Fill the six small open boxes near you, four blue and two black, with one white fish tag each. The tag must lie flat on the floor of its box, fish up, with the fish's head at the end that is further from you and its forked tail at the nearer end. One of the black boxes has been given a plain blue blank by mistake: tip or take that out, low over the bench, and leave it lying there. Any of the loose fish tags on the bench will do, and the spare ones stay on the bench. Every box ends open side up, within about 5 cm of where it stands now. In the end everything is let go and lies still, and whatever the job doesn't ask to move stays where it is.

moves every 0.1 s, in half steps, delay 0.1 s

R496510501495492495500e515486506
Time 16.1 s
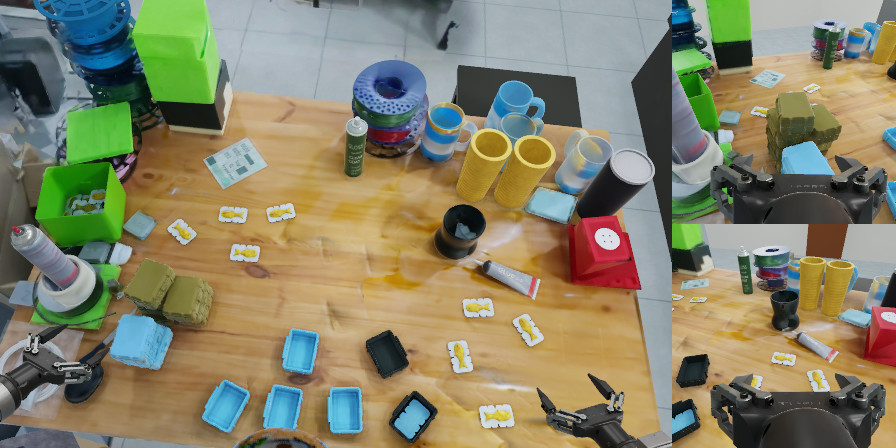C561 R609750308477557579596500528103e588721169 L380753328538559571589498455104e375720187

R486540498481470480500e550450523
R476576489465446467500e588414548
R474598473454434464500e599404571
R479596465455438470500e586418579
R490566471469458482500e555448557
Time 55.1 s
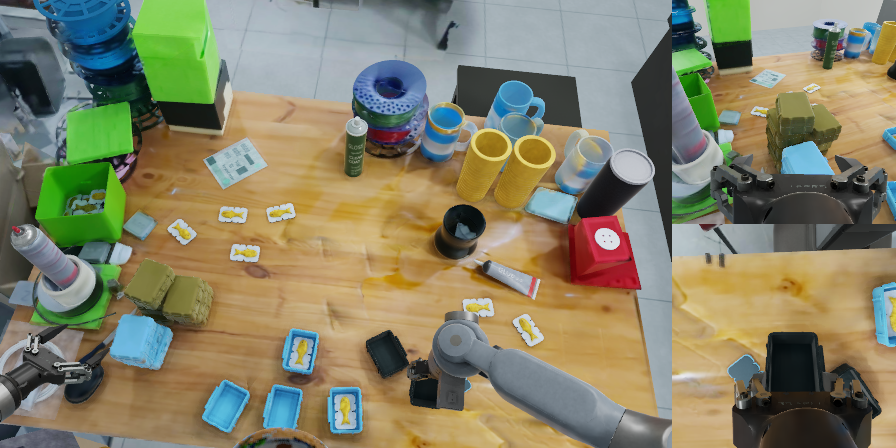C561 R555790314502600500401502515068e621682261 L380753328538559571589498455104e375720187

R493512479477518505490
R495512480478518503490
R495512480479518505490
R493514479479518507490
R495516480479518505490
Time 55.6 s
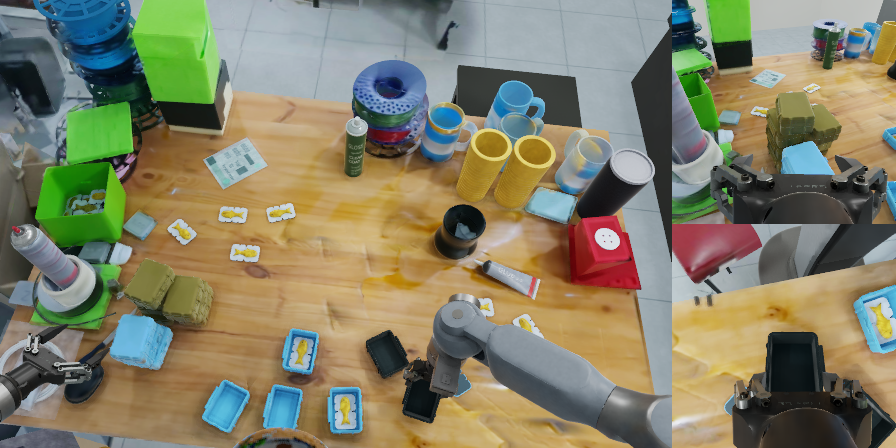C561 R552793308495598480405502530068e619681268 L380753328538559571589498455104e375720187

R495516479479518507490e491496520
R495516480479520507490
R495516482481522507490
R496518484481522509490
R495522482481524511490
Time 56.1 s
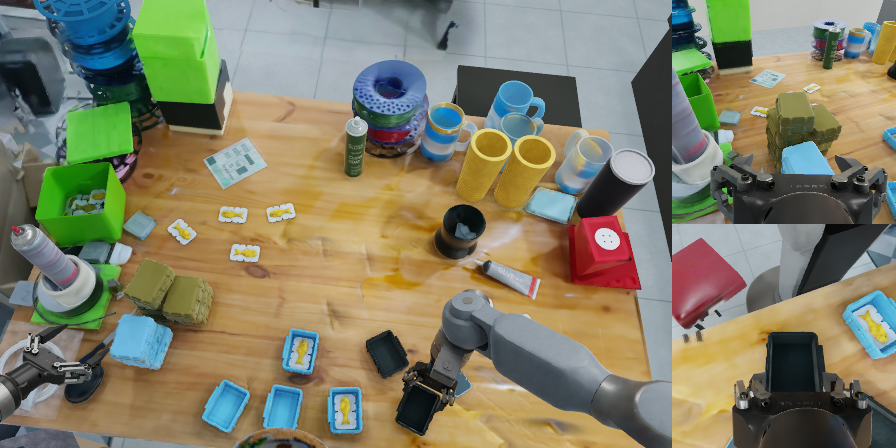C561 R549796301483591463411502546068e617681272 L380753328538559571589498455104e375720187

R498524486483528510490
R498526486483528510490
R501522494487524508490
R504518497493518505490
R502514502498510502490
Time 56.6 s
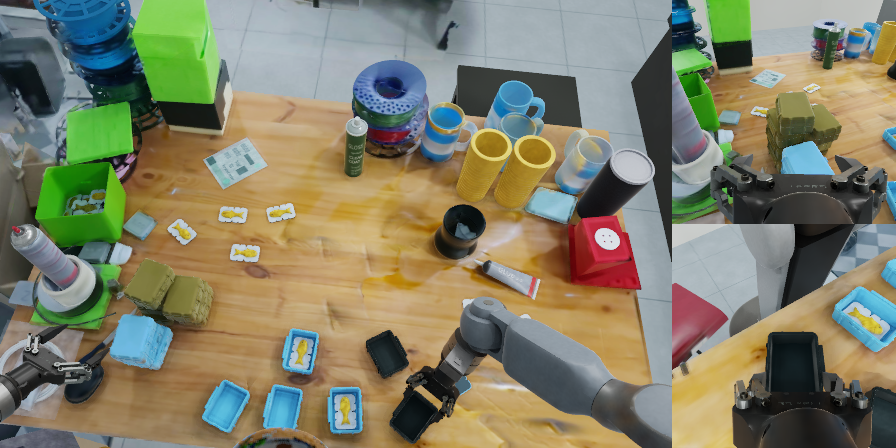C561 R548801298467584456422502563068e619686271 L380753328538559571589498455104e375720187

R502512500
R502510500
R502508500
R500504500500500500525
R500504502500500500525
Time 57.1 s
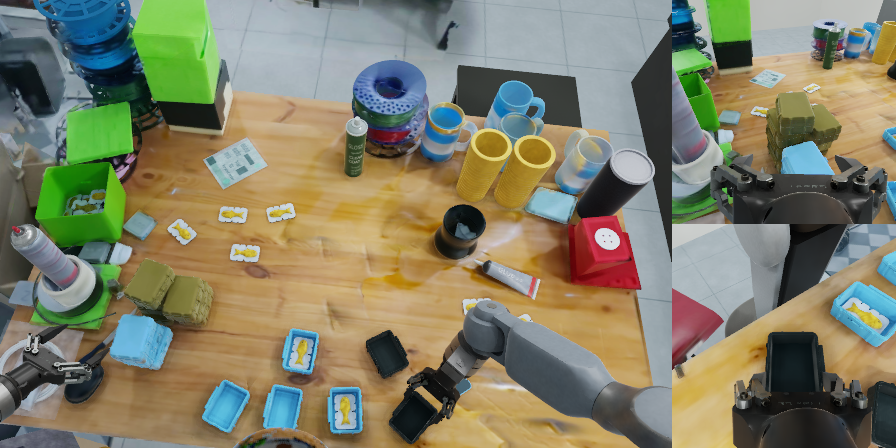C561 R548803298465583457425502566069e619687270 L380753328538559571589498455104e375720187

R502504502500500500522
R502502502500500500508
hold
hold
hold
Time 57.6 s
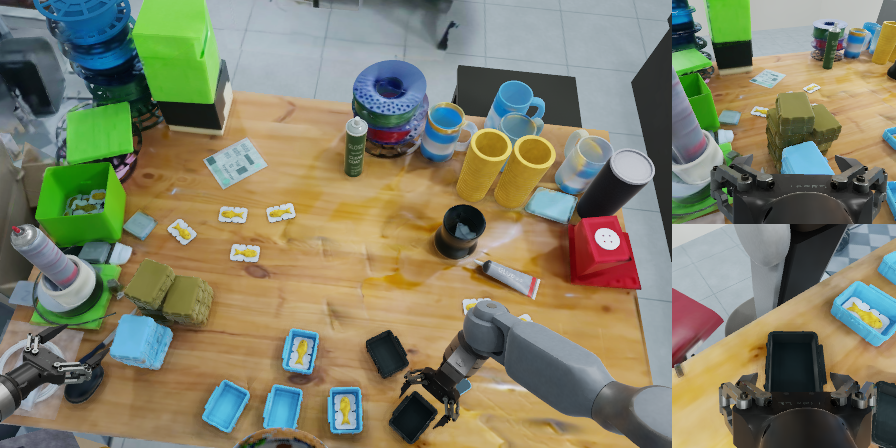C561 R548803298465583457425502566092e619687270 L380753328538559571589498455104e375720187

hold
R500496500
R500488500
R500478500
R498474500
R498472500
R498472500e508500483
R498472502
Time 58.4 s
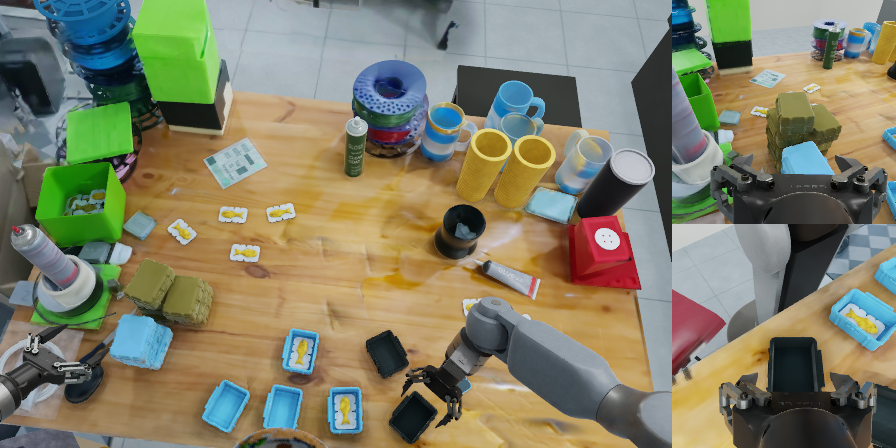C561 R549798298465583457425502566092e620685268 L380753328538559571589498455104e375720187

R496470503
R498470502
R498472500
R498472500
R498470500
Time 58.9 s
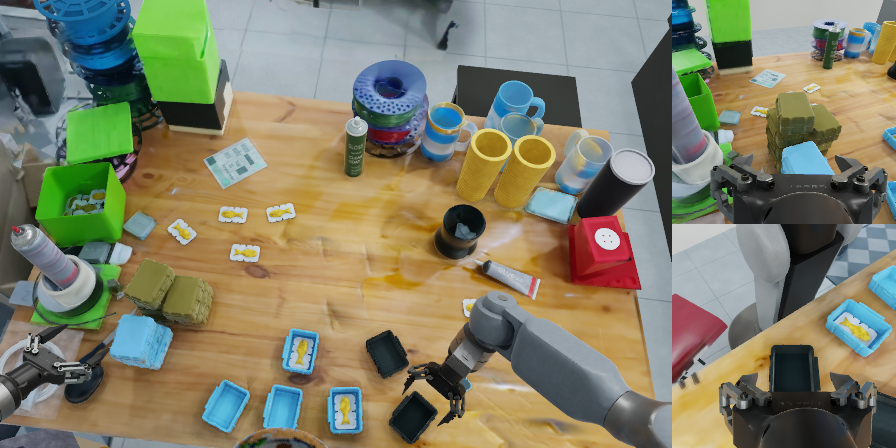C561 R548791298465583457425502566092e621684264 L380753328538559571589498455104e375720187

R498470502500500500460
R498472502500500500460e497476494
R500484502500500500460e497480496
R500494500500500500471
R500498498500500500482
